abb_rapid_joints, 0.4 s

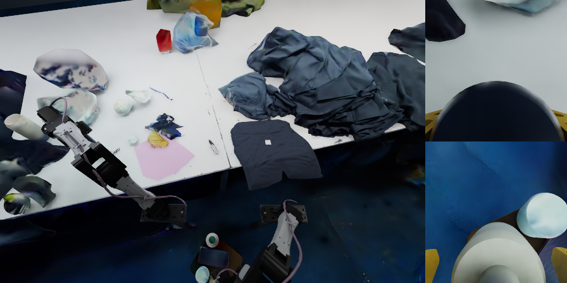R joints 140 144 55 33 11 15, -313 22 -166, -31 50 -81, 86 51 0, 93. L joints 53 114 107 -49 1 0, 312 688 190, 34 45 -83, 79 -61 0, 66. Camera -122 35 905, 49 2 -87, 1 -100 -2
T_ROB_R: MoveAbsJ [140.0,144.2,55.5,33.3,11.2,15.3], vmax, fine, tool0;
T_ROB_R: g_MoveTo 92.5;
T_ROB_L: MoveAbsJ [52.6,114.1,107.3,-49.2,0.7,0.2], vmax, fine, tool0;
T_ROB_L: g_MoveTo 65.6;

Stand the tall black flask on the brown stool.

T_ROB_R: MoveAbsJ [140.0,137.7,54.3,26.0,11.3,15.4], vmax, fine, tool0;
T_ROB_R: g_MoveTo 93.7;
T_ROB_L: MoveAbsJ [52.5,116.2,123.0,-63.3,0.1,-0.1], vmax, fine, tool0;
T_ROB_L: g_MoveTo 24.5;
